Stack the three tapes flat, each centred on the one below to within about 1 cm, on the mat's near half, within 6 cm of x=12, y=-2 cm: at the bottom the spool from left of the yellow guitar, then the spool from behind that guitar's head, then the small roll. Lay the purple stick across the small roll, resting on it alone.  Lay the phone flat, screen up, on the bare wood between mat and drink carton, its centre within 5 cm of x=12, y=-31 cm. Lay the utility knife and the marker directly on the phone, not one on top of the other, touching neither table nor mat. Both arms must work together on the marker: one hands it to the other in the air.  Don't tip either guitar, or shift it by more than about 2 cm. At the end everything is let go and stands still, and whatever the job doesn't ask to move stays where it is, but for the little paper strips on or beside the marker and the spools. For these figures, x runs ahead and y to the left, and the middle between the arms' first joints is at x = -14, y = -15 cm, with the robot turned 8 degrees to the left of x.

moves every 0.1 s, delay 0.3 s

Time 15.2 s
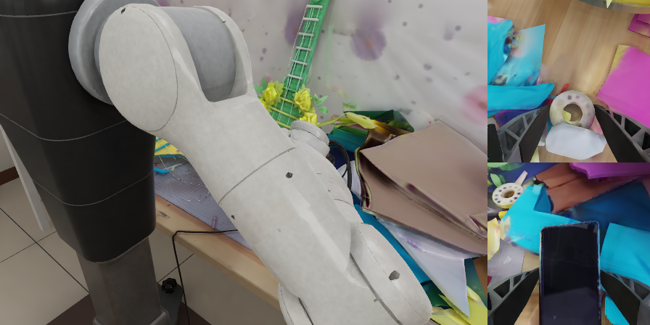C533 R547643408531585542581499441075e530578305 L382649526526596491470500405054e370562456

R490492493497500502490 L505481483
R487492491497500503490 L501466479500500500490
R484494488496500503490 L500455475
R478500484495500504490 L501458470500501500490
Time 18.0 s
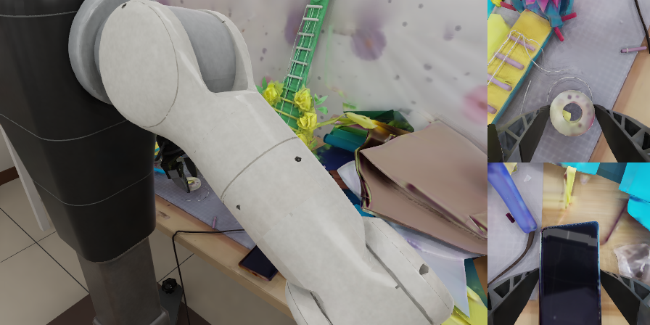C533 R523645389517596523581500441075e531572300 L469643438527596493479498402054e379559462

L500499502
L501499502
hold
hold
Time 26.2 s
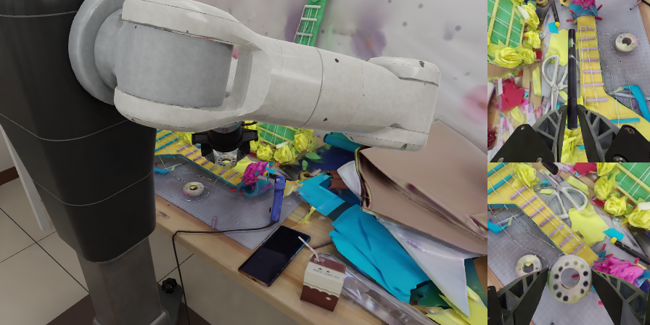C533 R489628437496589545599499511053e552555362 L461619489537591479433511427012e372538464

R477517493 L501495492
R490508498 L501497497
R496503499 L501497500
L501498501
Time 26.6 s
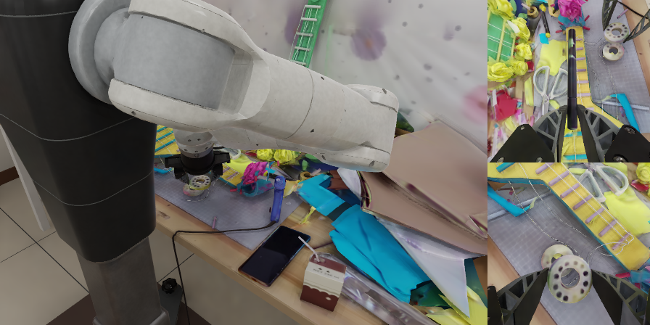C533 R475639434494590544599499515053e545567368 L461617481538590480431513429012e368538461

L501498501
L501498501
L501498501
hold
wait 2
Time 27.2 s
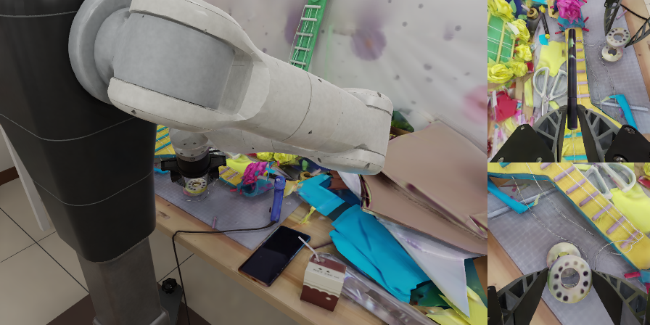C533 R473641433493590543599500515053e544568368 L461616481538590480431513429012e367538461

hold
R497504506
R494507512
R491510514
R491512514
R494510508
R497507501
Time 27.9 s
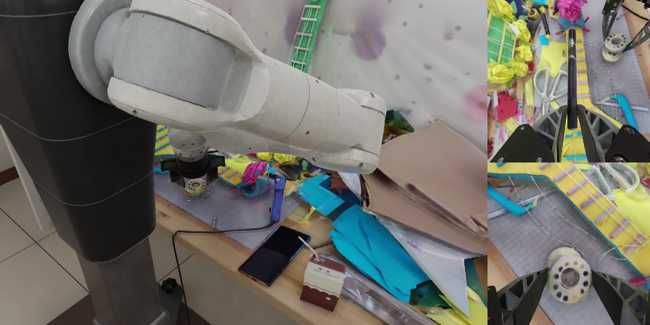C533 R472643436494590544599499515053e542569370 L461616481538590480431514429012e367537461

R499503499500500500514
R499501499499500500513
R499495500500500500508
R500489500
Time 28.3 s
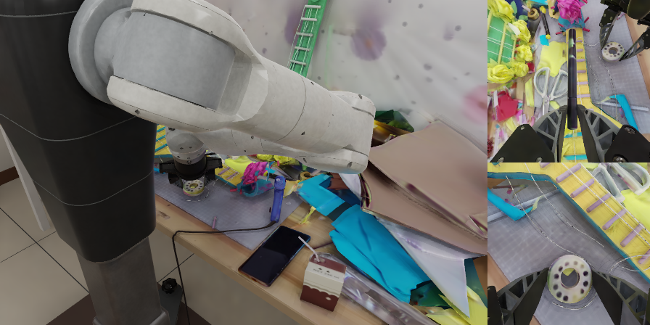C533 R470646439494590544599499515055e540571373 L461616481538590480431514429012e367537461

R504475498498498501470
R509464497497496502470
R525458493494491506483e527470476
R538458484489485510500e534459464
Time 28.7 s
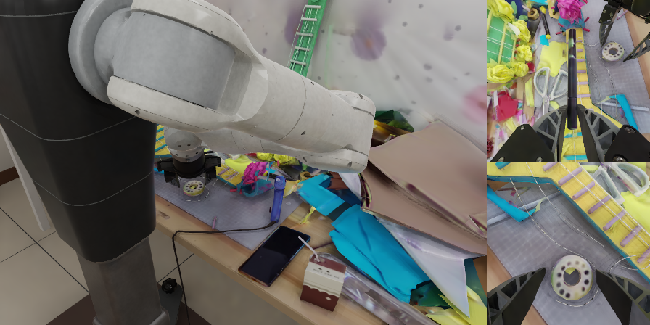C533 R470643438493590542599500516058e541569372 L461616481538590480431514429012e367537461

R552458483488485511500 L505500493500501500490
R555458484487485511500 L509500487
R557462485487485510500e517416487 L520500472501503500490
R561459485486482510500e507412497 L527499460500504499490
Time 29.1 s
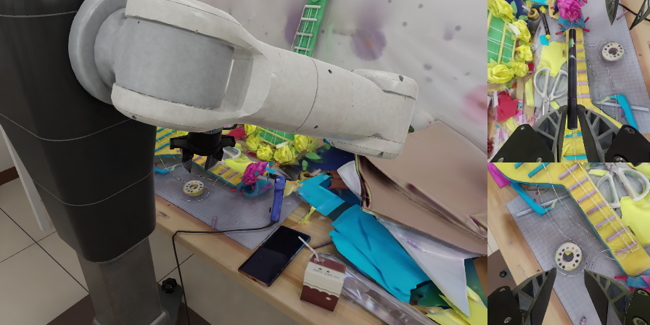C533 R477627432474593526593516534035e550557365 L461616481538590480431514429012e368538461

R563460485486481510500e500423503 L534499447500506499490
R567461482484480511500e494432509 L538500442500505499490
R560467483486483509500e491442513 L540500438499506499490e534518514
R554472484487486506500e490451514 L538500439500506500490e540523513
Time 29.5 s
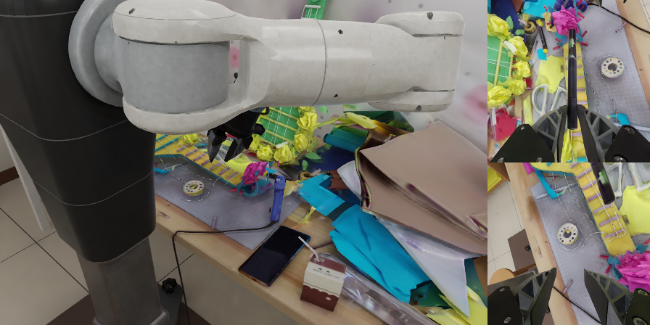C533 R490618427458590506581535547035e556538360 L470615470539590481429516431012e372539463

R541479489491491503500e491463512 L536500444499505499490
R524486497497496499500e493475508 L532500449499505499490
R508494502 L521500465500503500490
R500497501 L512500476499503500490
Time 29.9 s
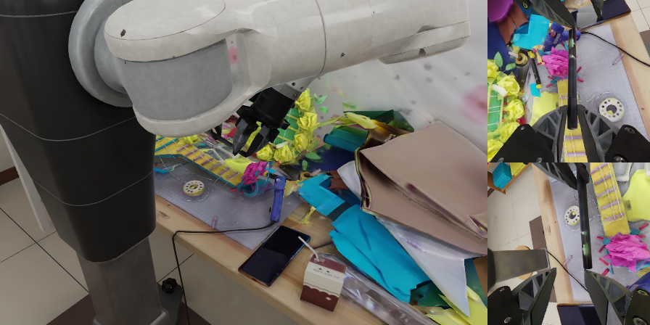C533 R504611423448585486568550553035e554523363 L487615447538590480425517436012e385544469

L505501489
Re497494503 L501502495
Re497494503 L500501498
hold
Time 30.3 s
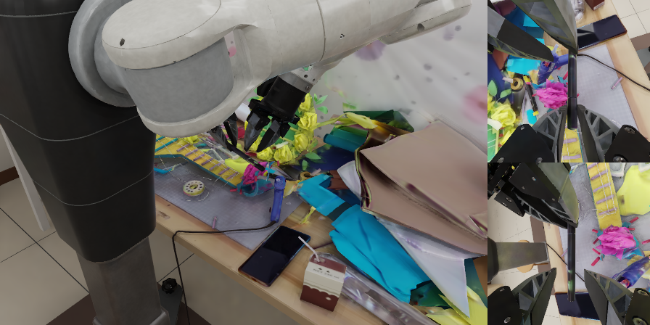C533 R508608423450585484568550554035e552518365 L496614435538590478423518439012e396548471

hold
hold
hold
hold
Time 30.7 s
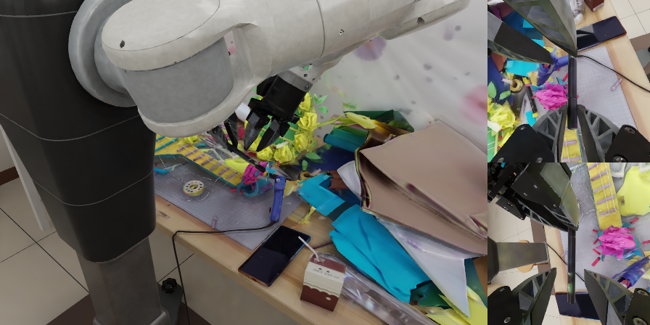C533 R508608423450585484568550554035e552517365 L496614435538590478423518439012e397548471

hold
hold
R498506500
R495511499
R492514497
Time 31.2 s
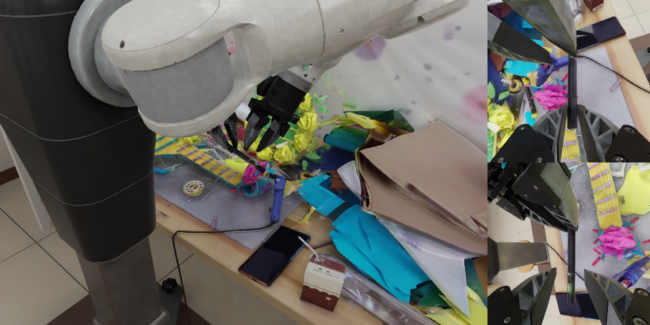C533 R508608423450585484568550554035e552517365 L496615434538590478423517439012e397548471

R490515497e497501508
R493510498e496496508
R498503498
R500500501500500500465
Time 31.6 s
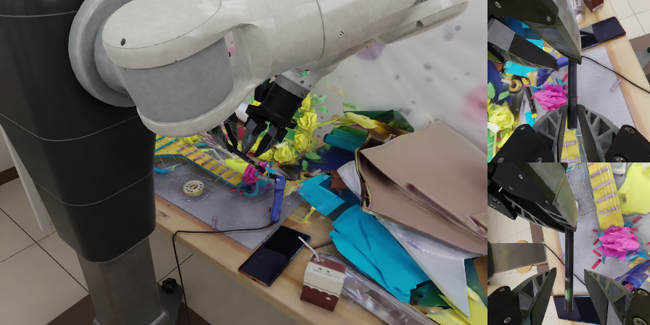C533 R506612422450585485568549554035e552518366 L496615434538590477423517439012e397548471

R500501500500500500465
R500500500500500500480e497494504
R500500500500500500490e497494504
R500500500500500500490
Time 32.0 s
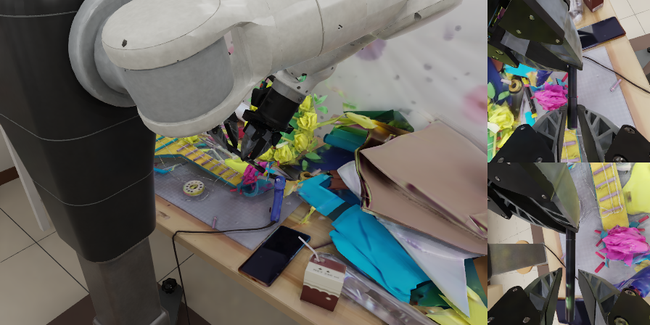C533 R505614422450585484568550554015e551517368 L496615434538590477423517439012e397548471

R500500500500500500490
hold
hold
L500500501500500500515
